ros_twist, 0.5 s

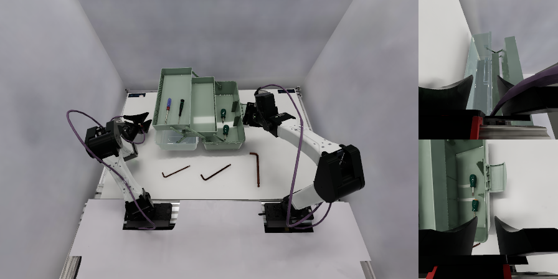R 394 -150 163, 73 18 -65, 2 -97 -25, 41. L 462 366 105, 96 -27 -4, 2 -7 100, 59. Camera -119 23 854, 51 2 -86, 0 -100 -2

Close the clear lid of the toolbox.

right_twist: {linear: {x: 0.000, y: 0.000, z: 0.000}, angular: {x: 0.00, y: 0.00, z: 0.00}}
right_gripper: {position: 0.042}
left_twist: {linear: {x: 0.001, y: 0.000, z: 0.004}, angular: {x: 0.00, y: -0.01, z: 0.00}}
left_gripper: {position: 0.060}
